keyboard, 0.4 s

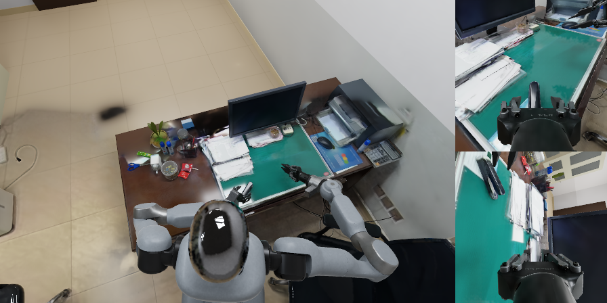R 316 1186 620, -63 40 67, -14 -90 40, 22. L 108 1269 513, 44 63 63, 82 0 -57, 65. Camera 1357, 0 86 52, 100 0 0

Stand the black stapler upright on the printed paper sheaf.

L> d13 f40 w18 x13
